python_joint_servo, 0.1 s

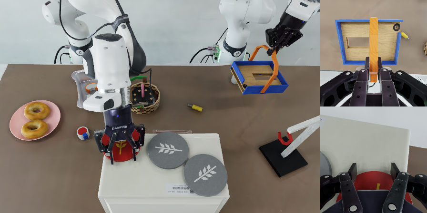R joints 39 24 -21 -95 -5 153 17, 751 -120 215, 59 9 -81, 17 -99 2, 60. L joints -24 -34 16 -128 1 99 -17, 394 384 314, 2 -13 -99, 17 -98 13, 15. Camera 1059 -40 887, -59 4 -80, 2 100 3
right.servo_j([0.682, 0.411, -0.363, -1.655, -0.079, 2.672, 0.299])
right.gripper.move(0.060)
left.servo_j([-0.420, -0.585, 0.273, -2.230, 0.013, 1.729, -0.289])
left.gripper.move(0.015)

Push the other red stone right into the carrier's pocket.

right.servo_j([0.697, 0.378, -0.371, -1.717, -0.088, 2.689, 0.324])
left.gripper.move(0.000)
